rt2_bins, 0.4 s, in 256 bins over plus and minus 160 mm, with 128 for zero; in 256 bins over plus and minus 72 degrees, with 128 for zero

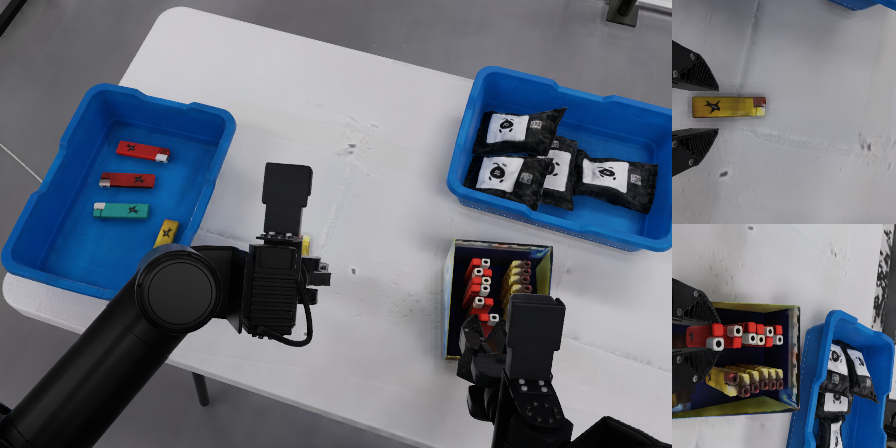R 411 -20 87, 68 18 -71, 25 -97 0, 23. L 425 235 50, 43 9 -90, 22 -98 1, 36. Camera 126 82 874, 42 14 -90, 31 -95 0

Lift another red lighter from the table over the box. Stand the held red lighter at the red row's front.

0 130 129 124 128 128 128 227 129 130 125 129 129 130 167
